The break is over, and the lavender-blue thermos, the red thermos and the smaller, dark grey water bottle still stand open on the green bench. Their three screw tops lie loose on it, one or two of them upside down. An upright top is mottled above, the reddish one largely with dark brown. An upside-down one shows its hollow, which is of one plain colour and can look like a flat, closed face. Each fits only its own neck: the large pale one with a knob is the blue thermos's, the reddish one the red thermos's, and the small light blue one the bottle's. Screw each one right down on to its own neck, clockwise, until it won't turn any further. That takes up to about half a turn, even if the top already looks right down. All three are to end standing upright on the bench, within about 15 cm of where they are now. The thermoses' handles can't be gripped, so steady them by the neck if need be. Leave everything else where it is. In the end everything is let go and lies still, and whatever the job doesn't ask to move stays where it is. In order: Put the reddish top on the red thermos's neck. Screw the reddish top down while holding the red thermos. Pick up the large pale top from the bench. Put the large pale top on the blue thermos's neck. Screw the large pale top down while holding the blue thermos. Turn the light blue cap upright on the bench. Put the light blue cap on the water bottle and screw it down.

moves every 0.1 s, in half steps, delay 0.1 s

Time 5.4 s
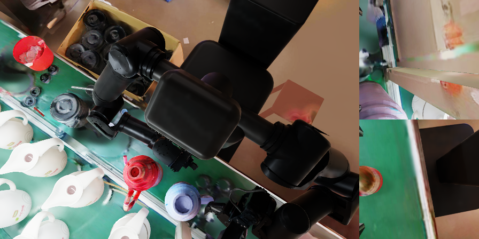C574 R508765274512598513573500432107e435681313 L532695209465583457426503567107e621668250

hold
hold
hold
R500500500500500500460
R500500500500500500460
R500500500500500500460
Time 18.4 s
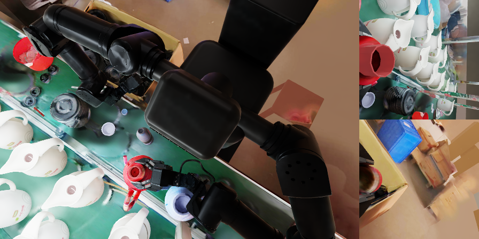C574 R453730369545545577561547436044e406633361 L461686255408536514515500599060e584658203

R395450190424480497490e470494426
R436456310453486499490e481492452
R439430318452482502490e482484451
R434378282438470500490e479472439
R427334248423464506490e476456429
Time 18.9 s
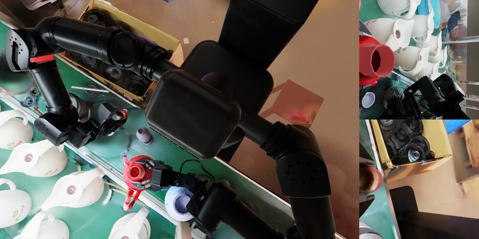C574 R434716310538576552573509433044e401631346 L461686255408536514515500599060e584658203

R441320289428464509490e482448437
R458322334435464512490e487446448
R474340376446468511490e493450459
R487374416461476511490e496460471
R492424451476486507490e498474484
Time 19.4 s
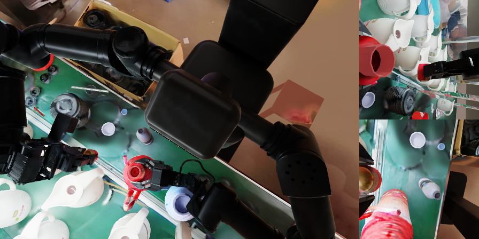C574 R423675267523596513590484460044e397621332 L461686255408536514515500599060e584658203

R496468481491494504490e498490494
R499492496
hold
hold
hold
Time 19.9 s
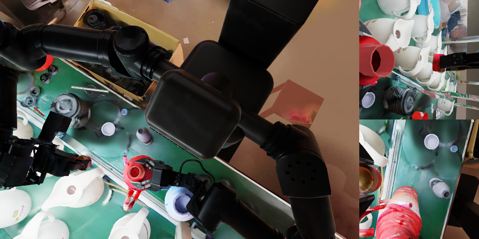C574 R423668263520598507592484465044e397617329 L461686255408536514515500599060e584658203

hold
R515498490499498498490e500496490
R550488467500492497490e499484461
R592474442502486499490e503464422
R622466433504482502490e512440396
R629466440505480511490e527418385
R616476457507484520490e542402389
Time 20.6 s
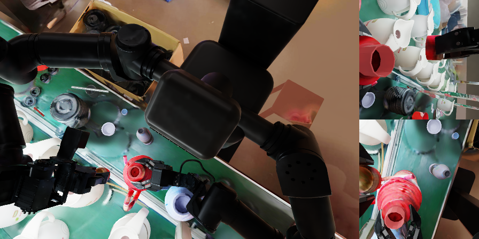C574 R443664251521597512594483472044e398610315 L461686255408536514515500599060e584658203

R594486473507488524490e550400408
R561496486505492524490e550412432
R531500492501496519490e537442462
R506498498500498510490e517474486
hold
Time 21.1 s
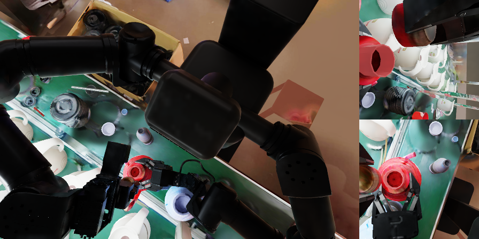C574 R461662246505598517598499478044e408592297 L461686255408536514515500599060e584658203

hold
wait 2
R503512518e494502509
R507532551e482510530
R511536564e479512537
R507518537e488508521
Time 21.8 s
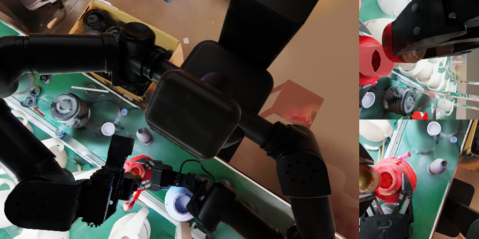C574 R462666252504599516598500478044e407591299 L461686255408536514515500599060e584658203

R501504512
hold
hold
hold
R501504502
R501506502
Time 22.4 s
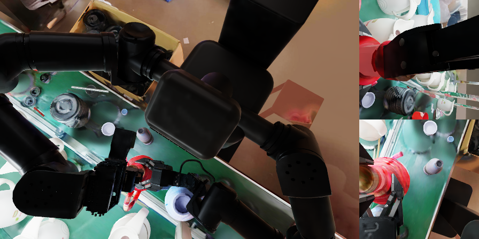C574 R462668255504599517598500478044e405592302 L461686255408536514515500599060e584658203

R501508502
R503508500
R501510502
R501510502
R500512500
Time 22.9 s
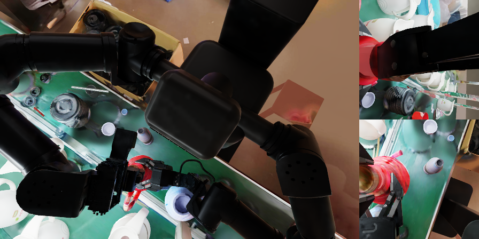C574 R463669255504599517598499478044e405593301 L461686255408536514515500599060e584658203

R498512501
R498512501
R498512501
R498512501
R498512501
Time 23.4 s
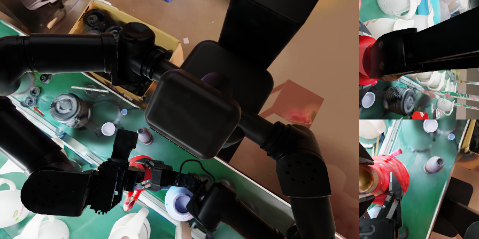C574 R463672255505599516598499478044e405594301 L461686255408536514515500599060e584658203

R498512501
R498512501
R498512501
R498512501
R498512501
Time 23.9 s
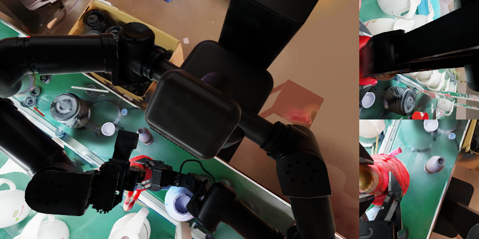C574 R463674255505599516598499478044e405595300 L461686255408536514515500599060e584658203

R498512501
R498512501
R498512501
R500500500
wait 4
R500506500500516500505
R500508500500534500500
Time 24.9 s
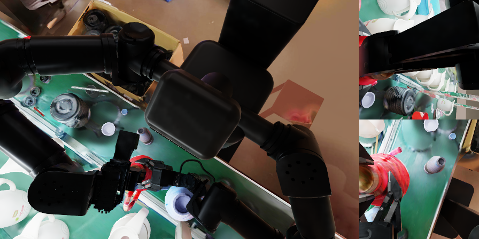C574 R463675255504599517597500476044e405596300 L461686255408536514515500599060e584658203

R500508500499540498500
R500506500499540498500
R498506501499540498500
R500500500500500500500
R500500500500500500500
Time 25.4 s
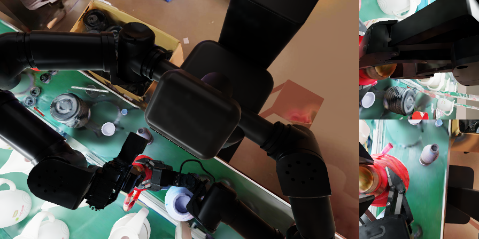C574 R463675255508598516590500457044e403596304 L461686255408536515516500599060e584658203

R500504500500518500500
R500500500500506500500
hold
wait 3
R500498500500518500490
R500500500500534500490
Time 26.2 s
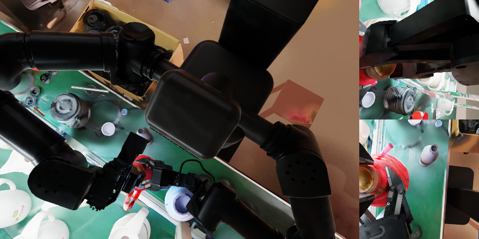C574 R463676255508598516586501449044e403596305 L461686255408536515516500599060e584658203

R500500500497538500490
R500498500497538500490
R500498500499540498490
R500498500500540500490
R500500500500538500490
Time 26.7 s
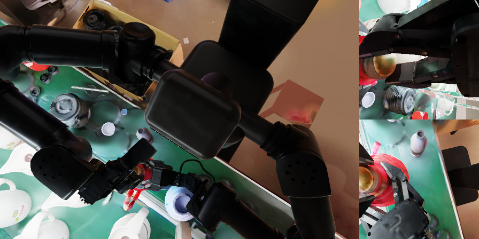C574 R464676255513598512564501423044e402595310 L461686255408536515516500599060e584658203

R500498500498538501490
R500498500498538501490
R500498500497538500490
R499498498499538498490
R497498500500538500490
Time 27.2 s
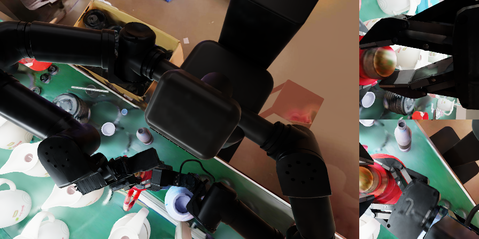C574 R464676255517598506533500405044e402594311 L461686255408536515516500599060e584658203

R497498500500540500490
R497500500500540503490
R497500500500538503490
R498498501500538500490
R498498501500540500490
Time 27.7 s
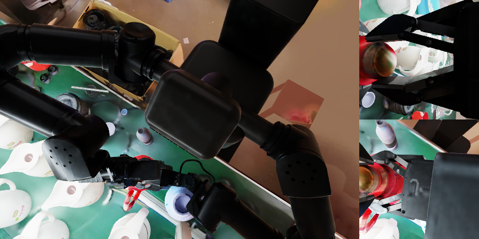C574 R464676255518598499496500400044e402594309 L461686255408536515516500599060e584658203

R497498500501540502490
R497498500501538502490
R497498500500538500490
R497498500500538500490
R500500500500500500490
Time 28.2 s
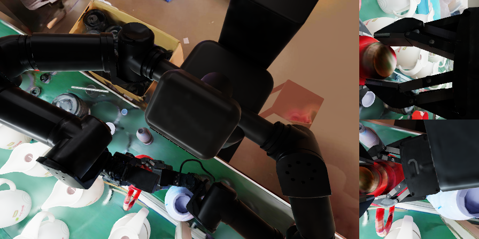C574 R463676255516598492461499408044e403596305 L461686255408536515516500599060e584658203

R500500500500500500490
R501500504498510501490
hold
hold
hold
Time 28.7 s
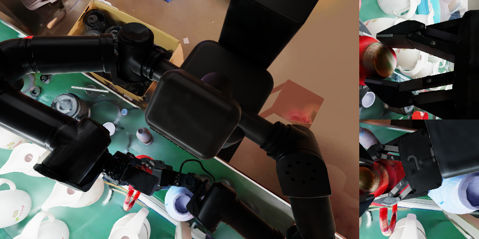C574 R463676255515598492458499409043e403597304 L461686255408536515516500599060e584658203

hold
R500500500502514499490
R500500500502528499490
R500500500502532499490
R499500498500530500490e511464505
R497500500500530500490e510460507
R496500501501532502490
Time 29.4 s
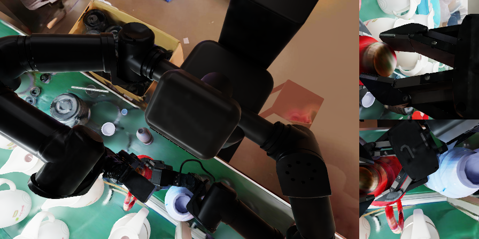C574 R464676254514598488437499422044e404594303 L461686255408536515516500599060e584658203

R495500503503518500490
R497500502
hold
hold
hold
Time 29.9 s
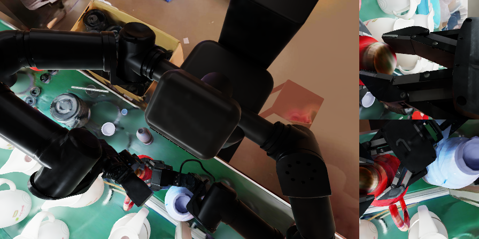C574 R464675254512598487429500429043e405591304 L461686255408536515516500599060e584658203

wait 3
R497500502500502500540 L500500500500500500540
R497500502500502500540 L500500500500500500540
R497500500498500501540 L501500502500500500536
R498500497498500501529 L502496506500500500517
R498500497498500501517 L500496507
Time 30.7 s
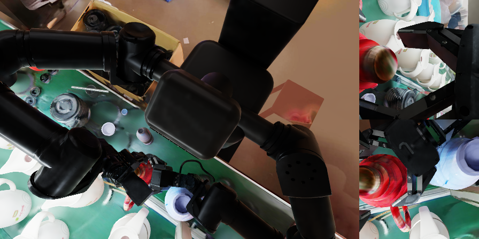C574 R463676255512598488429500429088e405591304 L461687254408537513514500599099e584658203

R498500497498500501508 L500496507
R498500497 L500496507
L499496506
L499496506
L499496506
L499496506
L501496504
L501498504
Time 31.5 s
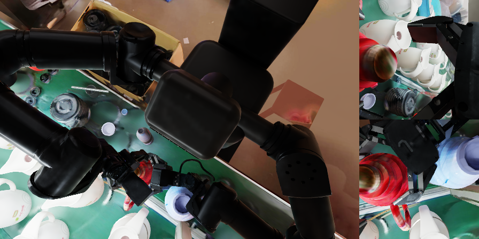C574 R463676255512598487429499429100e404591305 L461687254408537513514500599101e583658203

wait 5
R485510506502508499500e493508515
R450538526503524498500e476526549
R417574559508544497500e463548593
R412600597513558494500e462566623
R432604619517558490500e473574635
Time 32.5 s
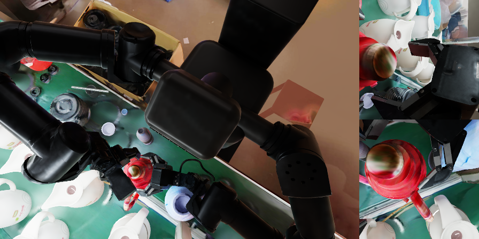C574 R451686261509599486416500446100e401597316 L461687255408537514515500599101e583658203

R463588617517550490500e488566619
R489558581511532492500e498544580
R502524538505514494500e501520536
R501506509
hold
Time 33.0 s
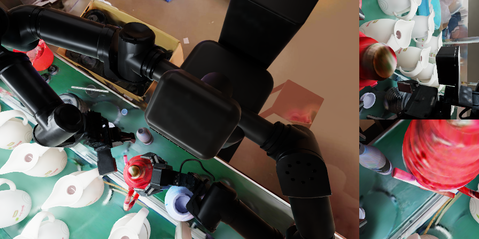C574 R444700280511599492404509474100e398608337 L461687255408537514515500599101e583658203

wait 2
R496512498502510496500e499508506
R481542494503532490500e501524519
R457582498504558488500e502542538
R426624523509580489500e508554556
R397654569517590496500e515558566
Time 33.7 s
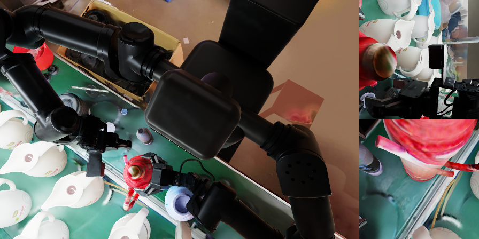C574 R437712278514598488401515503100e398613342 L461687255408537514515500599101e583658203

R382666621521588505500e521552571
R388654660525578511500e524540569
R412620666524560513500e522528555
R446574621517536510500e515514536
R483530556510514503500e508506514
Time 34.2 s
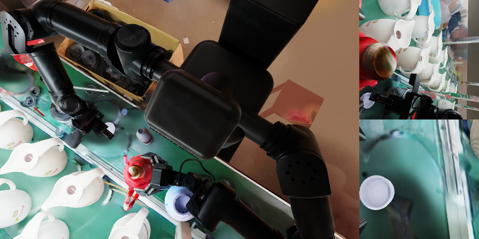C574 R410746306501600498424502565100e403623356 L461687255408537514515500599101e583658203

R498506511
hold
hold
hold
hold
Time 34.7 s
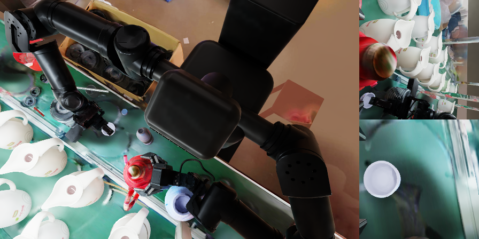C574 R409748311500600500426500568100e403625357 L461687255408537514515500599101e583658203

R497518500e493504483
R494556499e480516441
R498588497e473530406
R505580504e481534418
R511542509e494520460
R509512509
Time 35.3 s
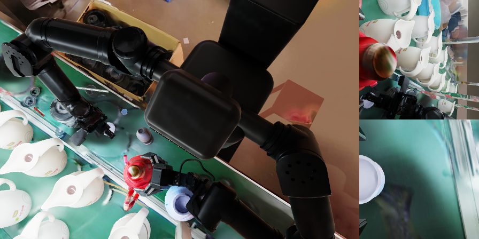C574 R408762309500600500427500568100e399629344 L461687255408537514515500599101e583658203

hold
hold
hold
R500500500498500501460
R500500500498500501460
R502500503500500500460
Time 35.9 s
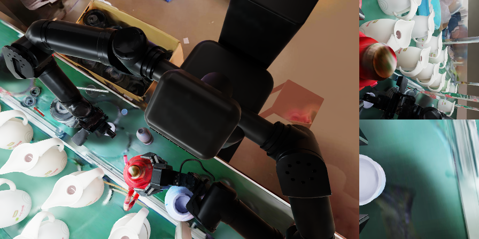C574 R408763309499600500426500568082e399630343 L461687255408537514515500599101e583658203

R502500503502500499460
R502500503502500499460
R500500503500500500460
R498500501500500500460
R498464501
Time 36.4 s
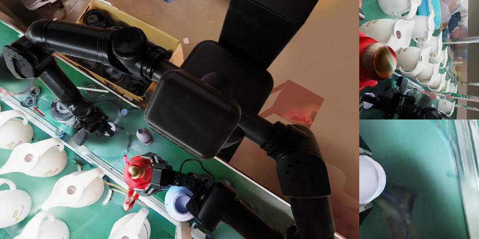C574 R408763309500600500426500568066e400629345 L461687255408537514515500599101e583658203

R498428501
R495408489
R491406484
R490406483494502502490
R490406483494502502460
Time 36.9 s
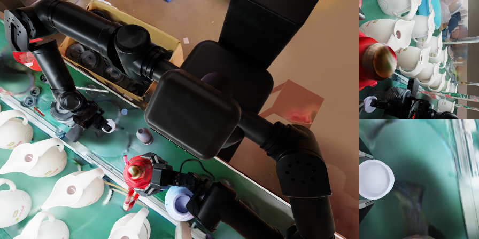C574 R409745312501600503426499567048e404624359 L461687255408537514515500599101e583658203

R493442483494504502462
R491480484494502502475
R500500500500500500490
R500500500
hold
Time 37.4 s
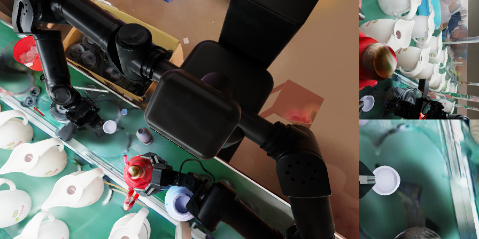C574 R409735310500600501426500567000e409624368 L461687255408537514515500599101e583658203

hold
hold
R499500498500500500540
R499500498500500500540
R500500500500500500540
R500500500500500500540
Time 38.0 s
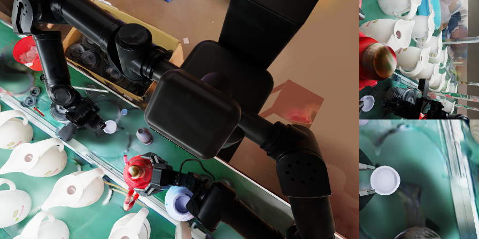C574 R409735310500600501426499567035e409624368 L461687255408537514515500599101e583658203

R500500500500500500540
R500500500500500500540
R500500500500500500531
R500500500500500500518
R500500500500500500507
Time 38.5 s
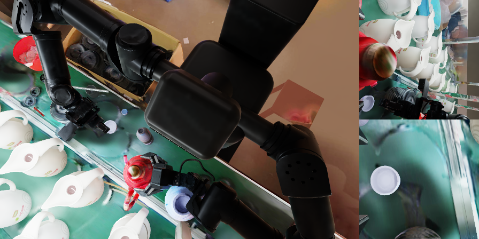C574 R409736310500600501426499567096e409624368 L461687255408537514515500599101e583658203

hold
hold
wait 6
R501516502e494500492
R505550507e481498469
R509576516500500500500e472500451
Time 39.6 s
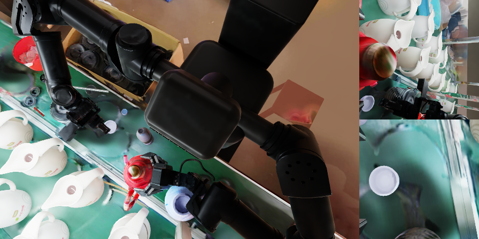C574 R408739309499600499427500568100e408624366 L461687255408537514515500599101e583658203

R516568526e477504457
R515534524e491502480
R504508509
R501502502
hold
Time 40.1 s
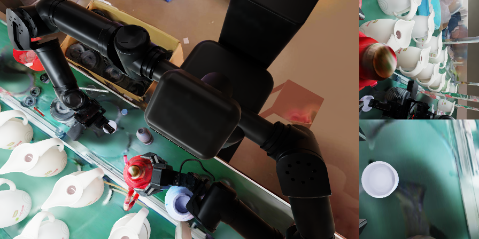C574 R410748312500600501427500568100e404625359 L461687255408537514515500599101e583658203

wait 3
R498518501e494502485
R497558502e478514442
R502588506e471528410
R511578512e480532421
R512540514e492518461
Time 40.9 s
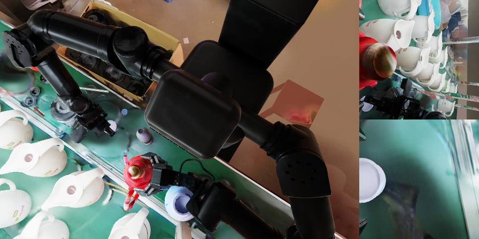C574 R409759311499600499427500568100e400627349 L461687255408537514515500599101e583658203

R507512510
R502502506
hold
hold
R501500502500500500460
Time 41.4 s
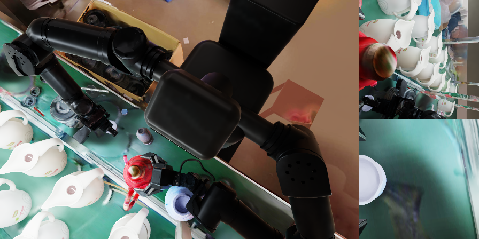C574 R410762312500600500426500568100e400629345 L461687255408537514515500599101e583658203

R501500502500500500460
R501500502500500500460
R501500502500500500460
R501500502500500500460
R501500502500500500460
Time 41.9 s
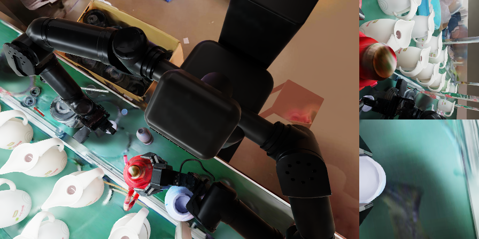C574 R410762312500600500426500567064e400629346 L461687255408537514515500599101e583658203

R501500502500502500460
R501464502
R501428502
R493410490
R491406484
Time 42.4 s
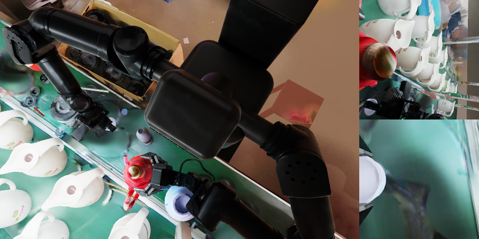C574 R411751315500600503426498567064e403626356 L461687255408537514515500599101e583658203

R491404480494502502490
R491406480494502502490
R490442483494502502490
R491480487494502502490
R497496495
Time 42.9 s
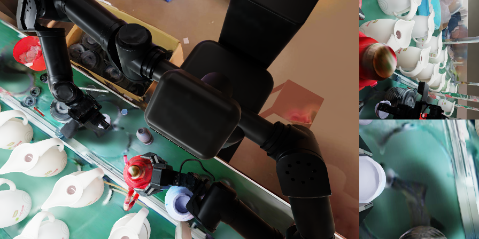C574 R410735313500600501426499568064e411624371 L461687255408537514515500599101e583658203

R498498497
R498498497
R498498497
R498498497
R498498497
R498498497
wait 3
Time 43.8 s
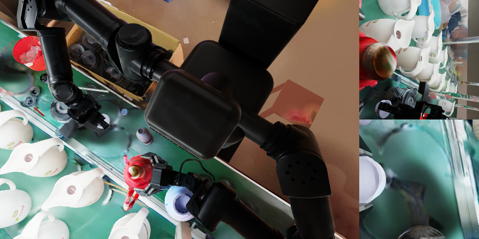C574 R410735312500600500426500568064e411625372 L461687255408537514515500599101e584658203

hold
L505490504502504503500e509492499
L516464516505514514500e528478495
L534440527507522524500e547460491
L551428537510528527500e556450492
L554432538507528524500e554454496
L539454524503518515500e536468499
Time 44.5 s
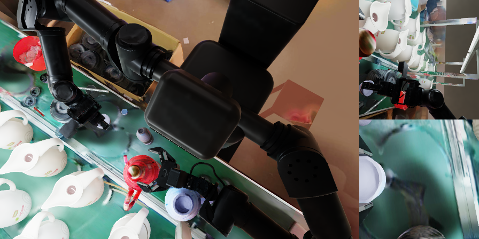C574 R410735312500600500426500568064e411625372 L468672262407517532533498595101e592651202

L519484509501506504500e516486501
L507500503
L503504500
L503506500
L503506500
L503506500
L503506500
L501506502
hold
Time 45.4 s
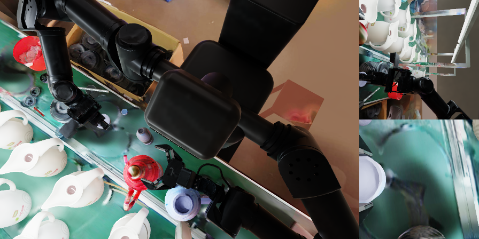C574 R410735312500600500426500568064e411625372 L471668264408513537537499593101e596648202

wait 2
L502494506502506503500e500498500
L509474520508518514500e500494497
L523450533509530526500e501488494
L539442538508540531500e503484493
L554444538504542534500e500484493
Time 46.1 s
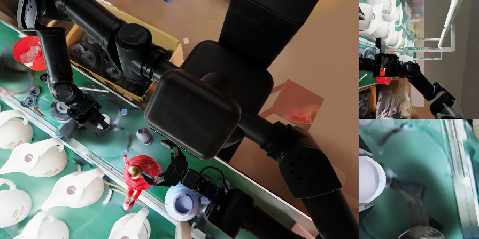C574 R410735312500600500426500568064e411625372 L475660270415498553553501585101e596647201

L556460527501536529500e501486494
L540478515498524518500e502490496
L517492503499508508500e500494497
L504498499
hold
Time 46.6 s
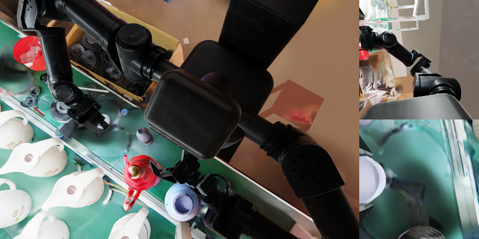C574 R410735312500600500426500568064e411625372 L485652276431483571570511571101e596644200

hold
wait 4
R514494492497502495490e505502507
R550474474484506482490e519506523
R601446448470510465490e538514544
R635410424456512452490e557524560
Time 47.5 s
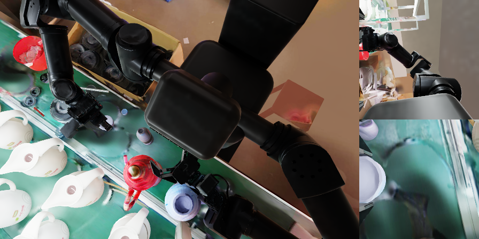C574 R418731308510599492429513569064e415626375 L485652275431483571570511571101e596644200

R656366402442510443490e576536566
R660326394431508441490e591548566
R655294400425504443490e600560559
R641278422424498448490e602566543
R622280450427494456490e597566527
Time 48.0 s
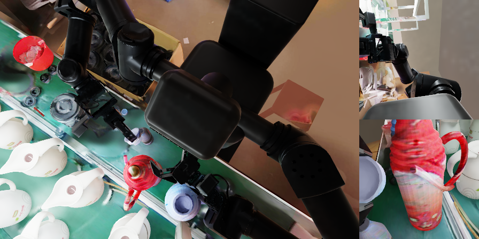C574 R459689285555561443459579545064e435636390 L485652275431483571570511571101e596644200

R600306478436494465490e586560515
R573352495451494476490e568548506
R543414502471496486490e539532499
R516468501488498496490e513514498
R503492500
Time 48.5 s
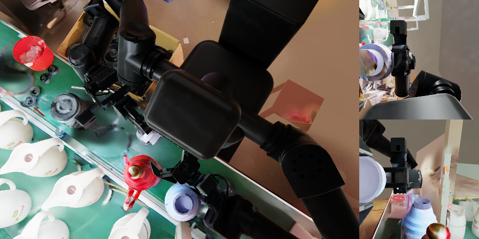C574 R479651281568517429480598505064e452647393 L485652275431483571570511571101e596644200

hold
hold
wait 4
L486498515502498499500e482510496
L464492545503494500500e451530493
L464486557504494502500e442536494
